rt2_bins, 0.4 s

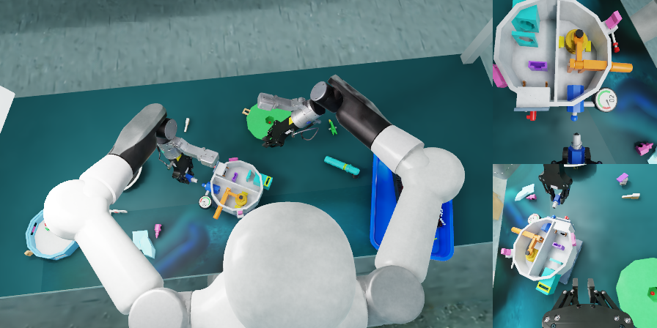R 494 -44 182, -10 65 -75, 97 -9 -22, 16. L 429 224 95, -27 -16 -95, -87 46 17, 25. Camera 8 51 1260, 36 -2 -93, -9 -100 -1

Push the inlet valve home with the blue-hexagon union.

0 128 128 128 128 128 128 198 126 123 118 128 128 128 255
